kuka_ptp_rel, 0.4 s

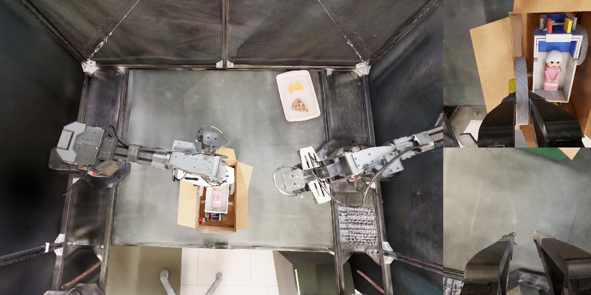R joints 19 -33 31 -1 71 3, -77 -217 231, -9 31 -95, 96 28 -1, 19. L joints -9 20 -27 -2 107 -99, -83 66 230, -1 18 -98, -4 -98 -18, 9. Camera -144 -1 987, 21 1 -98, 2 -100 -1

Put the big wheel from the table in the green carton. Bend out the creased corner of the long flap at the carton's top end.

R: GRIP(18.5)
L: PTP_REL {A1 0.10, A2 0.08, A3 1.49, A4 -0.12, A5 -1.48, A6 0.07}
L: GRIP(0.0)
